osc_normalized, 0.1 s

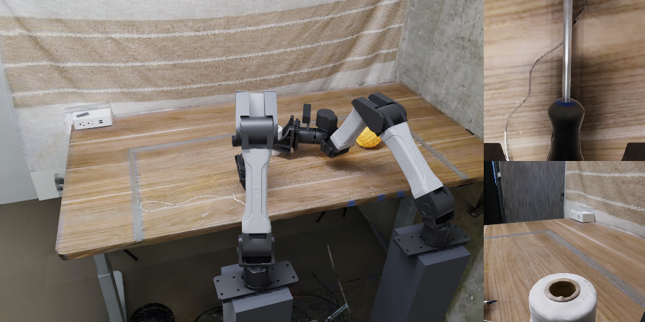R 534 19 35, 42 91 0, 91 -42 1, 47. L 306 163 19, 6 0 -100, -13 -99 0, 30. Camera -654 472 832, 79 -23 -57, -28 -96 0

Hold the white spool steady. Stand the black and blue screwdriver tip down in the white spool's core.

[0.000, 0.000, 0.000, 0.000, 0.000, 0.000, -0.10, -0.001, 0.002, 0.003, 0.000, -0.002, 0.112, 1.00]
